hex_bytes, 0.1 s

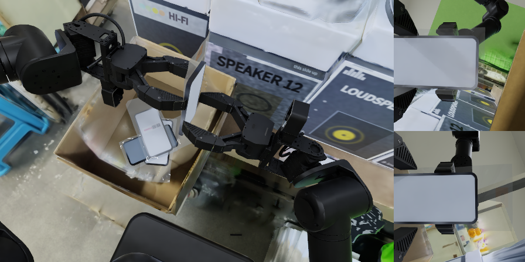R -15 534 241, -91 -1 41, 38 35 86, 89. L -6 484 258, 92 0 -40, 38 34 86, 78. Camera 913, 0 94 34, 100 0 0

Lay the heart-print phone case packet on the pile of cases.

7F980580A7F67F18006DC8008008008008008006BA
